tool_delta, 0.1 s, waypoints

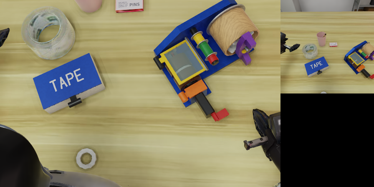R 115 803 207, -34 42 84, -94 -17 -29, 0. L -414 693 389, 39 46 80, -87 -10 48, 84. Camera 877, -14 94 31, 99 14 0

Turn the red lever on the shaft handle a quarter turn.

R530520511488498507500 L500501500498500500500
